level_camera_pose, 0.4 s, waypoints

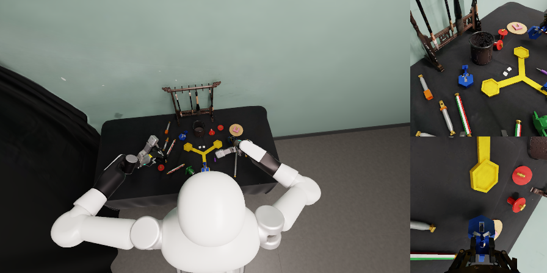R 155 1171 532, -14 84 53, -42 -53 73, 19. L -282 1116 435, 48 71 53, 74 0 -67, 56. Camera 1267, -2 90 44, 100 2 0
R539793383486584553458447573019 L430779359548571553574500433056

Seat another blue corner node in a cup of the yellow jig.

R519792382460581543489449586000 L430779359548570553574500433056
